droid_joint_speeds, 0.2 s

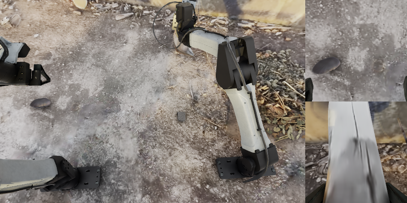R joints 17 150 123 7 31 13, 692 -182 131, 92 -25 -29, -27 -96 -4, 61. L joints 25 84 75 -60 11 26, 312 420 190, 40 -3 -92, -5 -100 1, 97. Camera -22 23 617, 46 -2 -89, -6 -100 -1

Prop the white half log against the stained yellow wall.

[-0.01, 0.06, 0.08, -0.04, 0.00, 0.00, 0.80, 0.00, 0.00, 0.00, 0.00, 0.00, 0.00, 0.00]
